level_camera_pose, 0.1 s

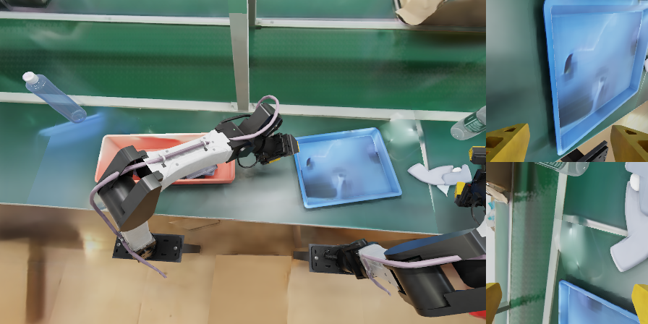R 581 616 201, 24 60 76, 10 76 -64, 93. L 115 686 279, 67 73 7, 73 -68 6, 56. Camera 800, -2 94 34, 100 2 0
R645654300524560576510576436093 L529671320567573507573432506056

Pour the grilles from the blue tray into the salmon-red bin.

done
